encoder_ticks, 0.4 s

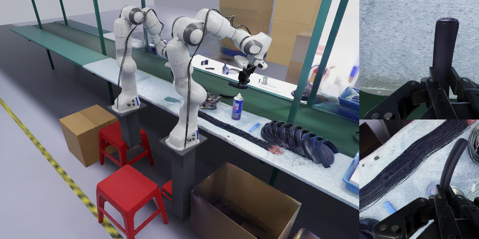R joints -15 -19 -8 -137 7 103 11, 353 -418 1019, -17 27 -95, 62 78 10, 8. L joints -20 1 7 -150 -2 151 -19, 425 210 838, 0 -1 -100, -12 99 -1, 22. Camera -917 -1127 1675, 60 59 -54, 70 -71 0
1873,1834,1953,491,2125,3219,2174,8,1820,2055,2130,344,2022,3764,1833,22

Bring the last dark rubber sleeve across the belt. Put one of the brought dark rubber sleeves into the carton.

1756,1812,1808,407,2091,3273,2067,0,1737,2160,2060,416,2034,3800,1611,0
